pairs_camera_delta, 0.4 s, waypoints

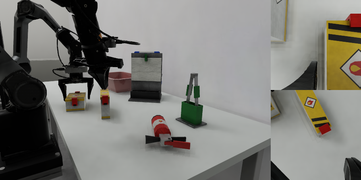R -94 -20 540, 13 80 59, 95 7 -31, 0. L -248 30 765, 11 97 -21, -98 7 -20, 90. Camera 243, 0 -97 -22

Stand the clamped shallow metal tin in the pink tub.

R: rotation rx=+0.0 ry=+0.1 rz=+0.0 grip=+1 | L: position x=-2 y=+4 z=-2 rotation rx=-0.3 ry=+0.4 rz=+0.8
